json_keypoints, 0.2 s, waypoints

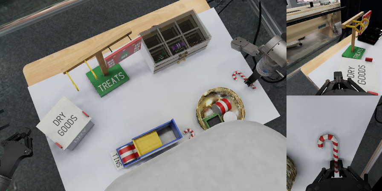R 243 -470 13, -5 -1 -100, 24 -97 0, 8. L 383 281 186, 69 -70 -20, -71 -70 -1, 0. Camera 123 31 1012, 24 -12 -96, -44 -90 0
{"right": {"points": [249.3, -468.4, 132.8, 239.8, -456.2, 13.0, 246.7, -483.6, 13.0]}, "left": {"points": [300.4, 364.3, 210.4, 376.0, 273.8, 185.9, 390.2, 287.9, 186.0]}}

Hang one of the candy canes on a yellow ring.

{"right": {"points": [248.1, -465.6, 152.1, 239.8, -455.6, 32.4, 244.5, -475.0, 32.1]}, "left": {"points": [300.4, 364.3, 210.3, 376.1, 273.9, 185.8, 390.3, 288.0, 186.0]}}
